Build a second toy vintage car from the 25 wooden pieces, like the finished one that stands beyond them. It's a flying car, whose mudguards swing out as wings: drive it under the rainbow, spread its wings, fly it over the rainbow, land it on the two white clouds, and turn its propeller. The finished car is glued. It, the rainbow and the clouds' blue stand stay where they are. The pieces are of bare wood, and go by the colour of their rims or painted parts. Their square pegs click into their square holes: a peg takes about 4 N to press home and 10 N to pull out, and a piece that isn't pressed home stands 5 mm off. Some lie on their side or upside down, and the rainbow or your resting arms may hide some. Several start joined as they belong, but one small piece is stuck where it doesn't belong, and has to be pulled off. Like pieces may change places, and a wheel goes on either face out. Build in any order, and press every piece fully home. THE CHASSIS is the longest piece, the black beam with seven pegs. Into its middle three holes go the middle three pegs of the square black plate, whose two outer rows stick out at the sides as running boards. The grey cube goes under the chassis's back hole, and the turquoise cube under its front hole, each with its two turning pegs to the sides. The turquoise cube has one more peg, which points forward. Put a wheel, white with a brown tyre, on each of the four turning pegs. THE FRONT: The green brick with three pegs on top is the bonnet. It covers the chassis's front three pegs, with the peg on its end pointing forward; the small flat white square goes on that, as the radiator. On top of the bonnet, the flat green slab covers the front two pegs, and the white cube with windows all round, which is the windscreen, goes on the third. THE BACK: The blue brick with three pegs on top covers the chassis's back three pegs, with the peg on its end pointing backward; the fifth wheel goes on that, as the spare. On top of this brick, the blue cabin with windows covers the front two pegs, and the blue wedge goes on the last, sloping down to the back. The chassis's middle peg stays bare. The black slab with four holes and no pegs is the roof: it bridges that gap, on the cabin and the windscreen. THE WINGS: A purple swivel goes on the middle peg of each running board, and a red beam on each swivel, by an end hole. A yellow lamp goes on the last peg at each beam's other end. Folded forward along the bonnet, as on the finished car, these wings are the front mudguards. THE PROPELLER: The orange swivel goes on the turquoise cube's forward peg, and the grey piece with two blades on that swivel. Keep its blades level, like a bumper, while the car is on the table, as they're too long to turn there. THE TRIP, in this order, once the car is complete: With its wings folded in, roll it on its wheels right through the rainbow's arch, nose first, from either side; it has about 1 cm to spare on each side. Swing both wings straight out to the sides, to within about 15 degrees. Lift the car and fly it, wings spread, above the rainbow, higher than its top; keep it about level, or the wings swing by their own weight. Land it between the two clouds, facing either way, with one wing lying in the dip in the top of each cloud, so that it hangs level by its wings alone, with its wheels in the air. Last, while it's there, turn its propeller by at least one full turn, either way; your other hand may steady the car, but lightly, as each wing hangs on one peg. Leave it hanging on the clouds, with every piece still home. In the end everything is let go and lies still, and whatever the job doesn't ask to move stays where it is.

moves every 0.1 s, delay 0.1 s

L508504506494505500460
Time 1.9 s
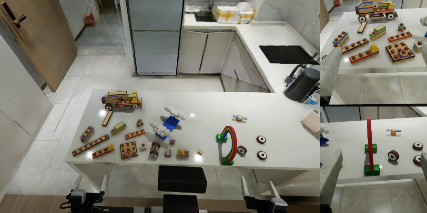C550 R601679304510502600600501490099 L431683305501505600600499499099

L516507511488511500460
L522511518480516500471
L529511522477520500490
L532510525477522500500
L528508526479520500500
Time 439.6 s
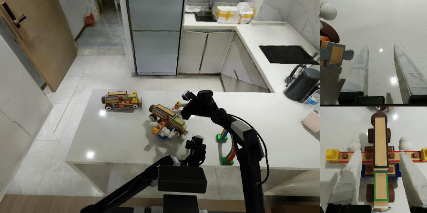C550 R521677396429549551559501581047 L557718376525518595597503474035

R498498499 L507494489
R498498499 L502496498
R498498499 L499498503
R498499499 L498498503
R498499499 L498498503
R498498499 L498499502
R498498500 L499498502
R498498500 L499498502
R498498499 L499498502
R498499499 L499498502
R498499499 L499498502
R498498499 L499498502
R498498499 L499499502
R498498499
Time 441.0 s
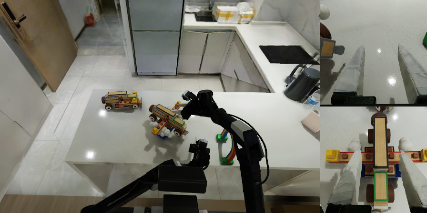C550 R521676396429549551559501581047 L560717371526517595596502474040

R498499499
R498499499
R498498499
R498498499
R498499499
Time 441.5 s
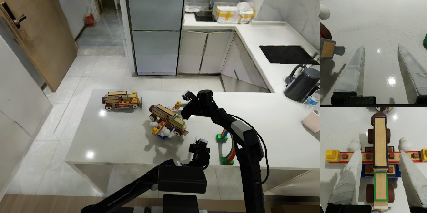C550 R521676396429549551559501581047 L560716371526517595596502474040

R498499499
R498499499
R498499499
R498499499
R498499499
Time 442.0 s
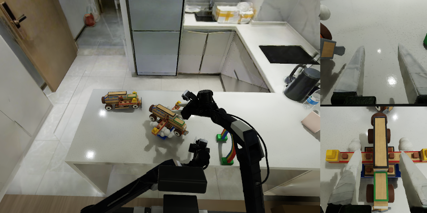C550 R521676396429549551559501581047 L560716371526517595596502474040

hold
hold
hold
hold
hold
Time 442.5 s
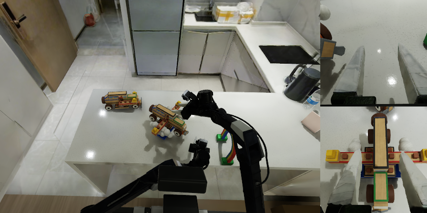C550 R521676396429549551558500581047 L560716371526517595596502474040

done
